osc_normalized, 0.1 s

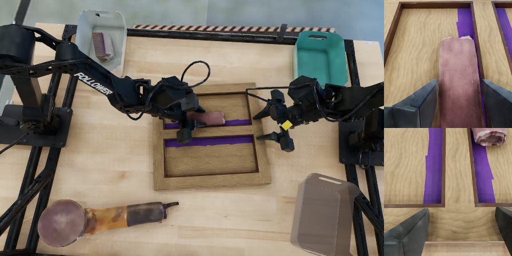R 29 -165 35, -9 71 -70, 99 12 0, 56. L 49 6 39, 10 -77 -63, -99 -12 0, 38. Camera -276 25 795, 36 1 -93, 6 -100 1

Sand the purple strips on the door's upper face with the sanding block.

[0.000, 0.000, 0.000, 0.000, 0.000, 0.000, -0.39, -0.008, 0.037, 0.002, 0.000, 0.000, 0.000, 1.00]
